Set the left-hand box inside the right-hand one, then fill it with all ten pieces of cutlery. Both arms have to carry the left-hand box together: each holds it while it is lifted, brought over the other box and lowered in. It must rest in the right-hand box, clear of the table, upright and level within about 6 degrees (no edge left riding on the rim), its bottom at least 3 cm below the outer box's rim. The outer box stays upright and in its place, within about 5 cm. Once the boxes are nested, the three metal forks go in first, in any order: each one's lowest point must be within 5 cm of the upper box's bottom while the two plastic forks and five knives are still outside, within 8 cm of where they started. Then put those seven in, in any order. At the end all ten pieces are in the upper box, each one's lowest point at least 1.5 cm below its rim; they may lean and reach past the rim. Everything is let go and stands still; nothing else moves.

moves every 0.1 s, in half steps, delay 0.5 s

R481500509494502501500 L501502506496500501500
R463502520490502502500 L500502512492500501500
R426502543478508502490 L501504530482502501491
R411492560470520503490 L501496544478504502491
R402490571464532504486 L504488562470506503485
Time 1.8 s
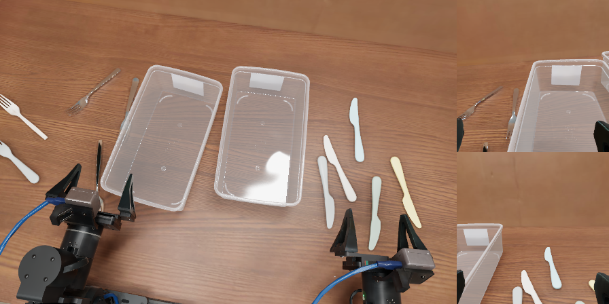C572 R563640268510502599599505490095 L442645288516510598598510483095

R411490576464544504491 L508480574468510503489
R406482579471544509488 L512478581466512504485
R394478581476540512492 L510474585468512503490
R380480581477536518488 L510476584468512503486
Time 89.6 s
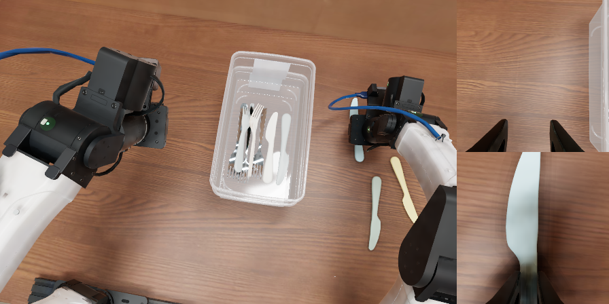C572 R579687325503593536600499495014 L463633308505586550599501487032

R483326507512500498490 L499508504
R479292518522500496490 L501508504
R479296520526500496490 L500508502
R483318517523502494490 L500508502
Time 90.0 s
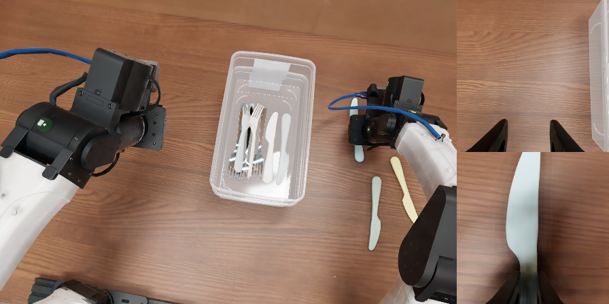C572 R579687323502595532600499495014 L463633308507587550599501485032

R489368510517502495490 L500508502
R495400507514502498490 L500508502
R501424504514502498490 L500506502
R505434505514502498490
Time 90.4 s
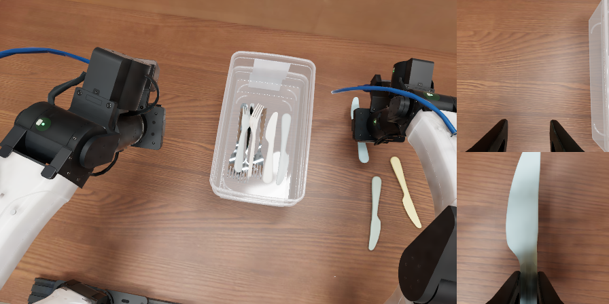C572 R574666321501596528600500496014 L463633308507587549599501485032

R505440505514502498490
R505440505514500498490
R505440505514500498490
R505440505513500496490
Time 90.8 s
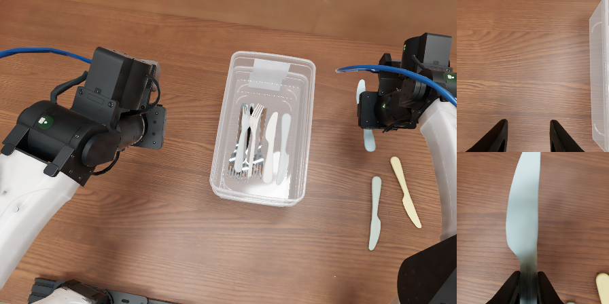C572 R572656321501595530600500496014 L463634309506587549599501485032

R505448503513500496490
R504462501510500498490
R502484500
hold
R502508498
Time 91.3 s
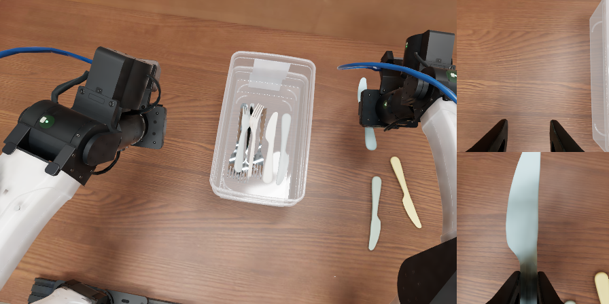C572 R572653322502595532600500495014 L463634309506587549599501485032

R502508500
R502508500
R500508500
R500508498
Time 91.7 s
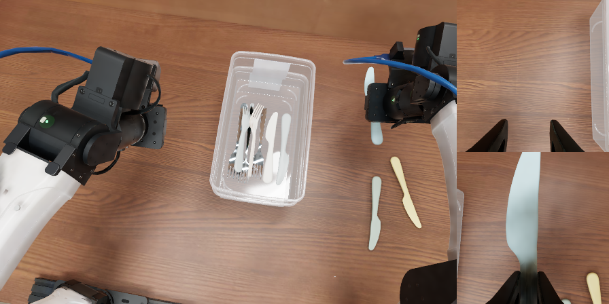C572 R572648322503593537600499495014 L463634309506587549599501485032

R500508498
R500508498
R500508498
R500508498
R487498494497502496490
R474488490497502494490
R438464480496504490490
R404438473500506486490
R382418473507508481490
R378406474515512479490
R379422470514518477490
R381446467512520478490
R394476471510522478490
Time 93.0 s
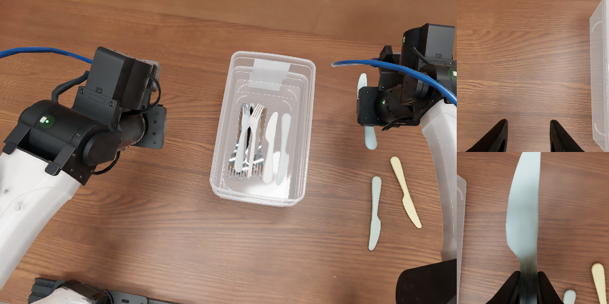C572 R564648318506596529600495497014 L463634309506587549599501485032

R409498477511522480490
R443544489509524478490
R467584497506522477490
R496620501503520479490
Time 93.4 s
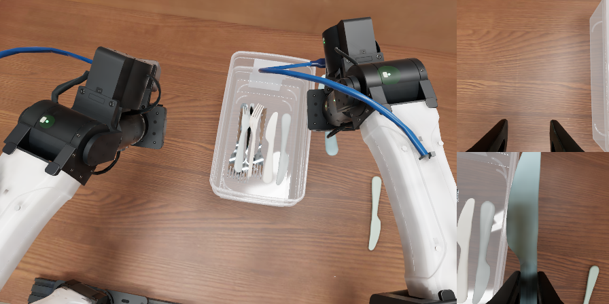C572 R540638311516594530599484499014 L463634309506587549599501485032

R512638498499516480490
R519628495497510484490
R519614493496506488490
R517584491497504492490
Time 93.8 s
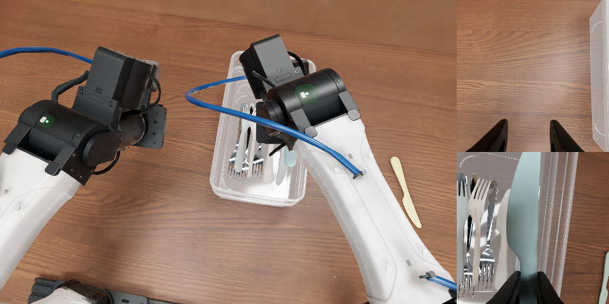C572 R526640308525591533597476492014 L463634309506587549599501485032

R515562491497504492490
R512540496497504494490
R510526498499504494490
R508522499499504494490
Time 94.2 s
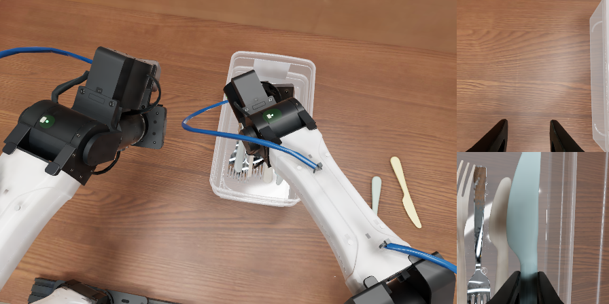C572 R527660308532589532595471488014 L463634309506587549599501485032

R508520499499504494490
R508518499499504494490
R508520499499504494490
R508516499
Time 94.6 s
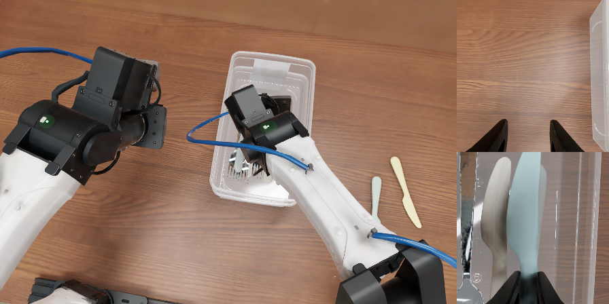C572 R527665307532589532595470488014 L463634309506587549599501485032

R506510499
hold
hold
hold
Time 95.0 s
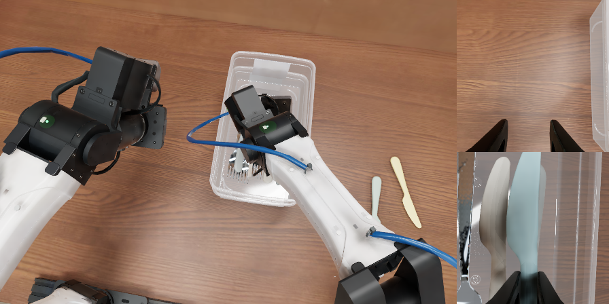C572 R528666307534589531594469487014 L463634309506587549599501485032

hold
R500500500500500500520
R500498500500500500520
R496478501500500500515
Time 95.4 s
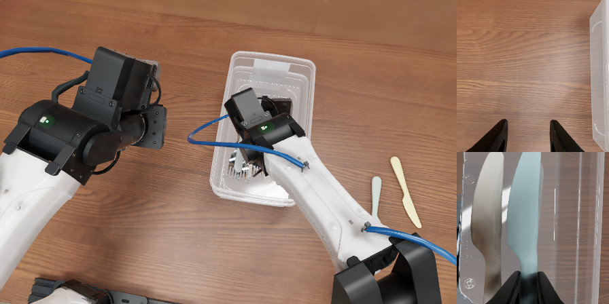C572 R529667307535588531593467486014 L463634309506587549599501485032

R494458501
R489406506501500506500
R480360514506500511500
R482340515512500520500
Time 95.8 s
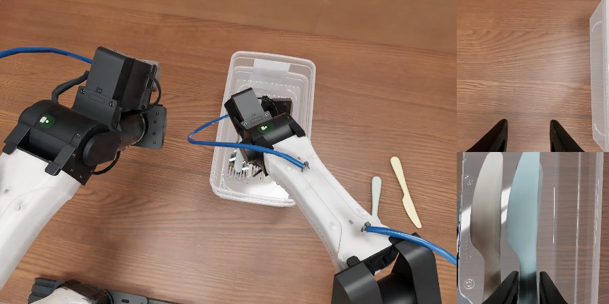C572 R529667307536588531593467486032 L463634309506587549599501485032

R488340510515500530500
R515372483512500535505
R545390466513500538505
R585422437513498538505
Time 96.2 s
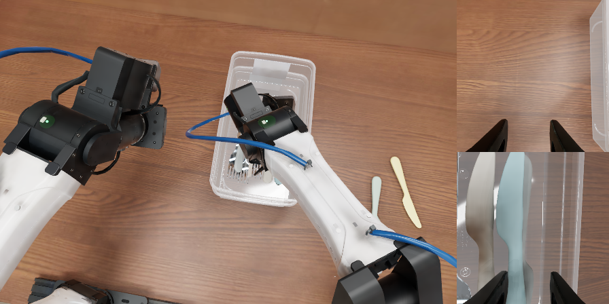C572 R529658306537589527593465487032 L463634309506587549599501485032

R605458411508494535500
R609494403503490532500
R603514404503488528500
R596536409503484520505
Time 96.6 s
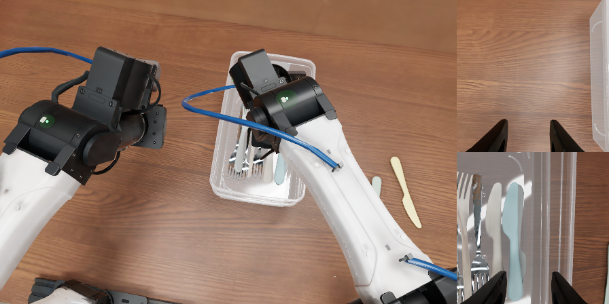C572 R531640306527591531596477483036 L463634309506587549599501485032

R591550412502484514505
R587560414504482510500
R586564419503482508500
R571554429505482505500
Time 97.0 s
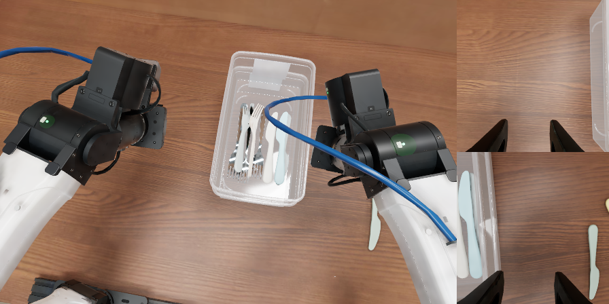C572 R553639291516593533597492476038 L463634309506587549599501485032

R557544444505480503500
R533524464507478503500
R517512479509480503500
R501496496511482502500
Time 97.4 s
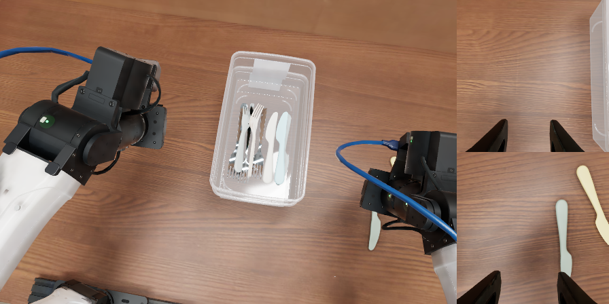C572 R573651276513594531596496473042 L463634309506587549599501485032

R492488501511486502500
R489482506511488502500
R491482506511490502500
R491484506509492505500
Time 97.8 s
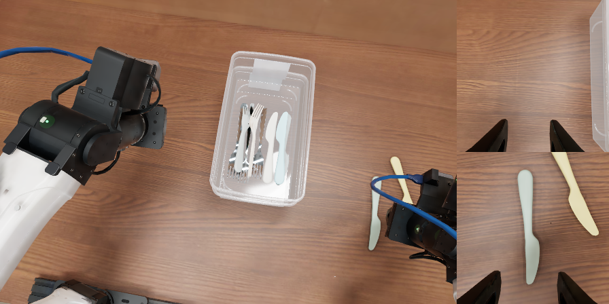C572 R583660267512595530597496475042 L463634309506587549599501485032

R491484506509492503500
R493486505509494503500
R494490503504496501500
R496496503
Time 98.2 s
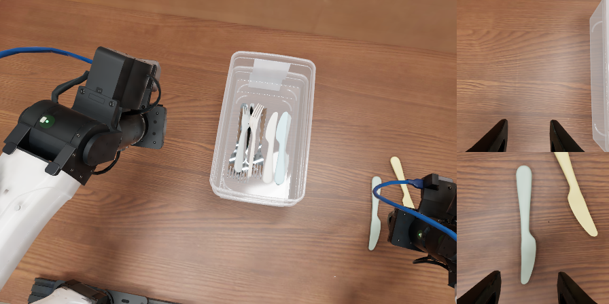C572 R584660267511595531597496478042 L463634309506587549599501485032

hold
hold
hold
R501520508
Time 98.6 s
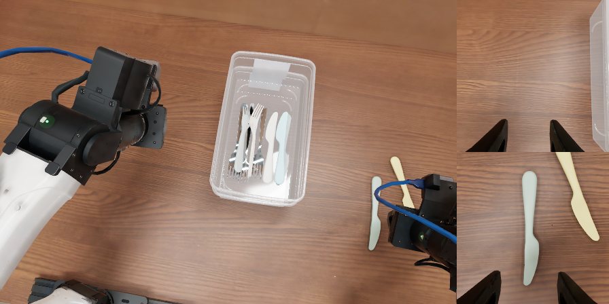C572 R583658267509593535598498480042 L463634309506587549599501485032

R502540514
R502590526498502502500
R499632529493504505500
R492640524489504506500
R489626518489506506500
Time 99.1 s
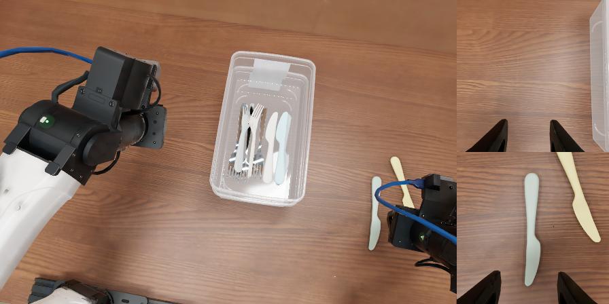C572 R583658268509593536598498481042 L463634309506587549599501485032

R492590512490506504500
R495566505490506504500
R495540497492506501500
R497524494494504499500
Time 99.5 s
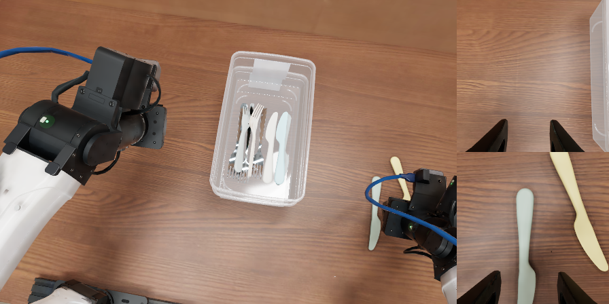C572 R585674275510592538598498481042 L463634309506587549599501485032

R495516493494504499500
R495516493496504499500
R495516493
R495516493494504499500
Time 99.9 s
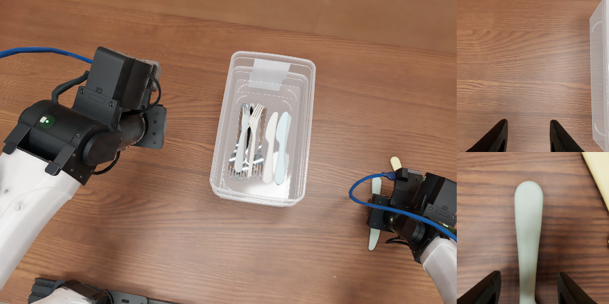C572 R585685278508593537598499480042 L463634309506587549599501485032

R497512494494504501460
R499506496498502500460
R502502498500502500482
R502502498500500500488
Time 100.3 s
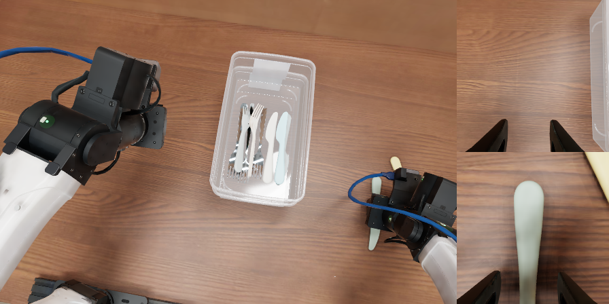C572 R584685278508593537598499480042 L463634309506587549599501485032

R502502498500500500488
R502502498500500500488
R500480498
R500460498
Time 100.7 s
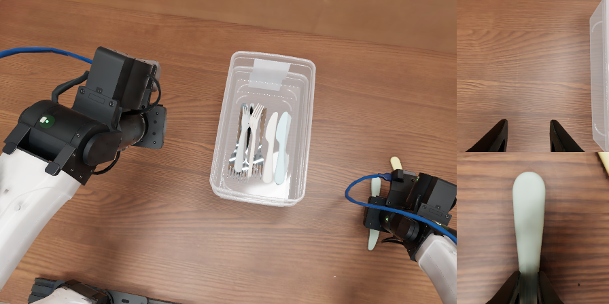C572 R584687277508593535598499479014 L463634309506587549599501485032

R488410512
R479364534506500497490
R463332567515500493490
R449324582519502493490
R445348572515504495490
R453368561513506496490
R471400543513508496490
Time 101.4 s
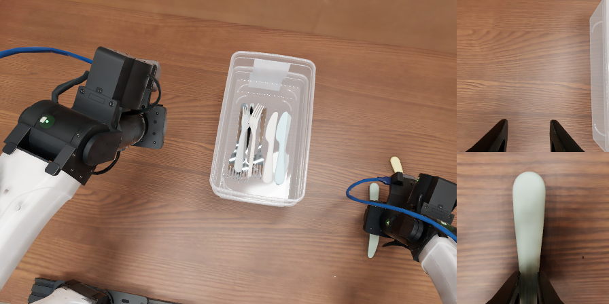C572 R580680274505596527598500479014 L463634309506587549599501485032

R481428534510508498490
R493458519506506499490
R496470515506504499490
R500478510
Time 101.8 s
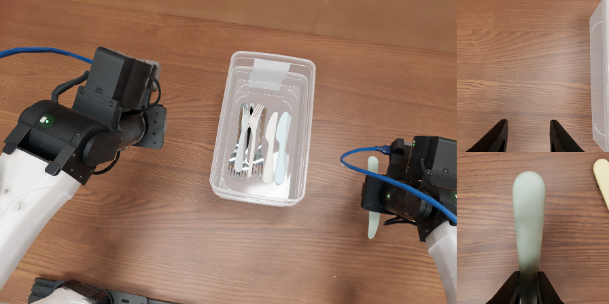C572 R570657284507595531598499482014 L463634309506587549599501485032

R500480510
R500480510
R500480510
R499482508
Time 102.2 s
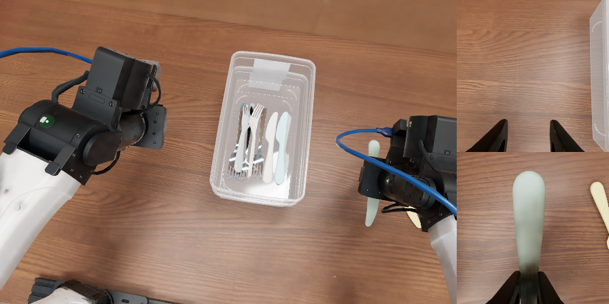C572 R568651287509594533598498479014 L463634309506587549599501485032

R499488504
R498494502
hold
hold
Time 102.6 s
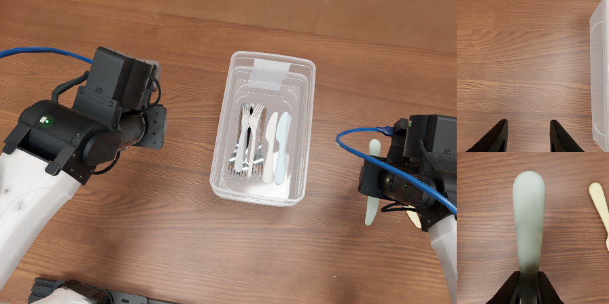C572 R568649288509594534598498478014 L463634309506587549599501485032

hold
R487490506
R474480514
R441458534500498500490
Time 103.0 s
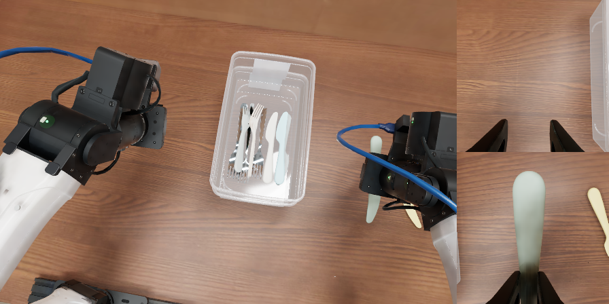C572 R568648288509593535598498479014 L463634309506587549599501485032

R419444546
R397444562502500500490
R392452567
R388474568502506500490
R386488568500506500490
R395510562500506500490
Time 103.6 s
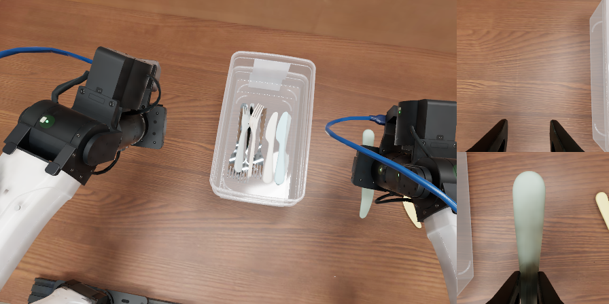C572 R559641292508594534598498483014 L463634309506587549599501485032

R404524559502506500490
R436558539500506500490
R462582527500506498490
R488612512
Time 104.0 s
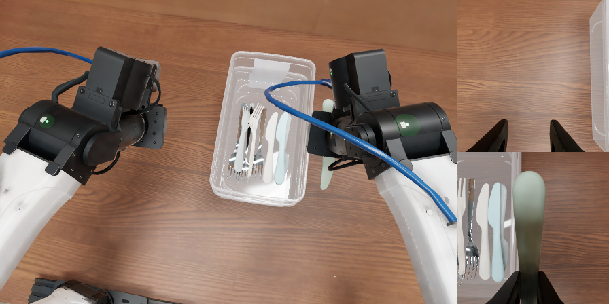C572 R538634304507594535599498486014 L463634309506587549599501485032

R504642497493504495490
R510644486489502496490
R511630484489500496490
R510596486491500495490
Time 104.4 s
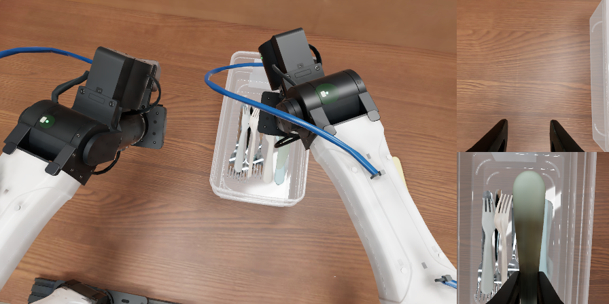C572 R523640313505592538599500487014 L463634309506587549599501485032

R510574486493500495490
R508548488493500497490
R508532488495500497490
R509526490
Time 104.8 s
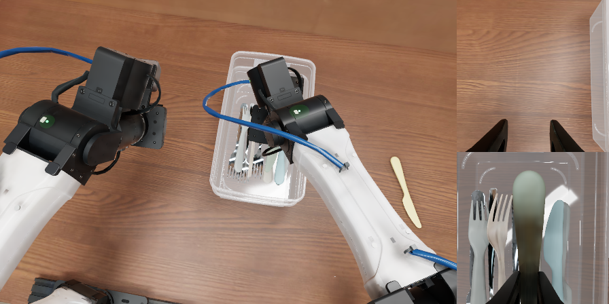C572 R522659314506592538599500485014 L463634309506587549599501485032

R509526490
R509524490
R509524490
R507520493
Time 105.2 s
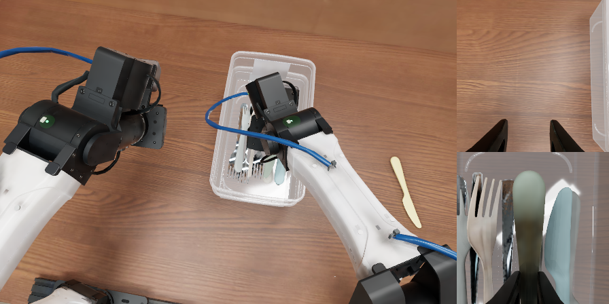C572 R522665313506593537599499485014 L463634309506587549599501485032

R506512497
R504508499
R504504499
hold
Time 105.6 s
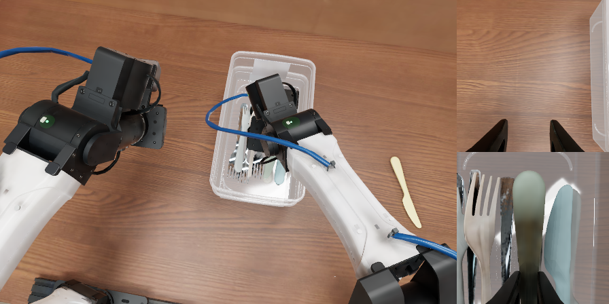C572 R523666313506593536599499485014 L463634309506587549599501485032

hold
hold
R500498500500500500520
R500496500500500500520
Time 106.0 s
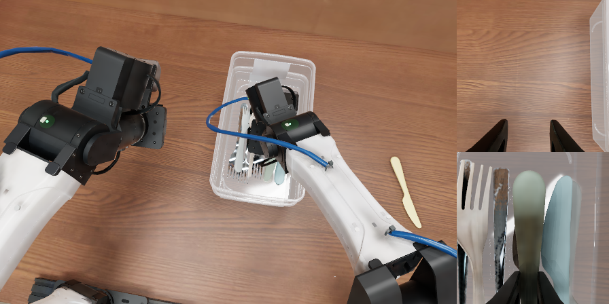C572 R523668312507593535599498485014 L463634309506587549599501485032

R500480500500500500515
R498462500
R494412503
R489364516507500503500
R490336522511496504500
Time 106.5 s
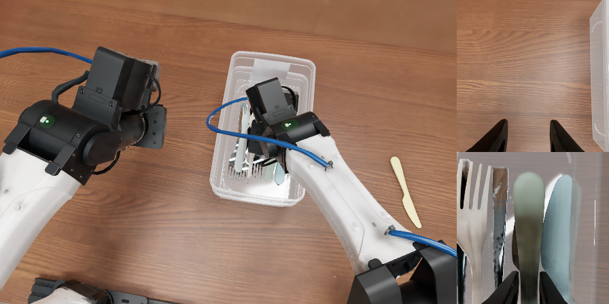C572 R523668312507593535599498485032 L463634309506587549599501485032

R493334517513494506500
R519366503511492504500
R541396493509490505500
R582432472505490503505
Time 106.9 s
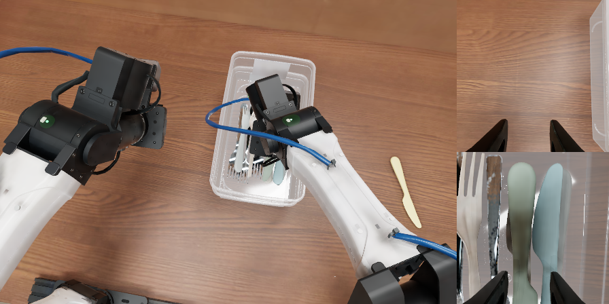C572 R524660310509595530599495485032 L463634309506587549599501485032

R611440459507490507505
R628454444509488507505
R630472440509484507500
R624496439505478507500
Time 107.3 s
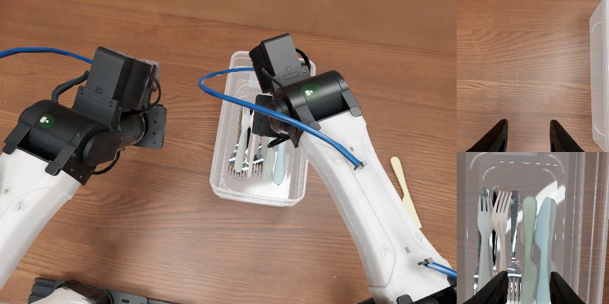C572 R525642311509594532599495488032 L463634309506587549599501485032

R620510439505472505500
R614522440505468505500
R610528441505466505500
R606532444507464505506
